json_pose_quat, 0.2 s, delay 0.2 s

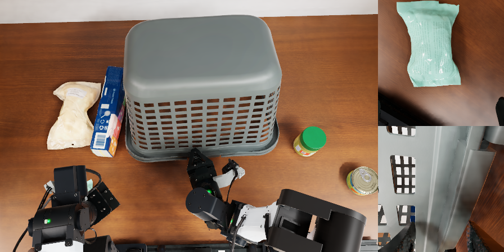R 252 17 70, 91 25 -34, -31 -15 -94, 42. L 114 279 101, 19 13 -97, 61 -79 2, 95. Camera 24 34 895, 36 0 -93, -2 -100 -1
{"right": {"position": [0.252, 0.017, 0.070], "rotation": [0.444, -0.666, 0.477, -0.363], "gripper": 0.042}, "left": {"position": [0.114, 0.279, 0.101], "rotation": [0.029, -0.940, -0.323, -0.110], "gripper": 0.095}}

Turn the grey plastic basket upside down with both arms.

{"right": {"position": [0.236, 0.000, 0.035], "rotation": [0.396, -0.718, 0.456, -0.346]}, "left": {"rotation": [0.029, -0.939, -0.324, -0.110]}}
